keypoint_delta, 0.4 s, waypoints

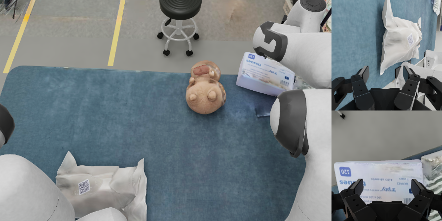R 431 871 649, 9 98 15, 92 -2 -39, 85. L -469 907 142, 79 61 1, 61 -79 -5, 62. Camera 1009, 0 90 44, 100 0 0

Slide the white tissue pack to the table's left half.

R520535561489498499499503501 L500500500497503501503496500
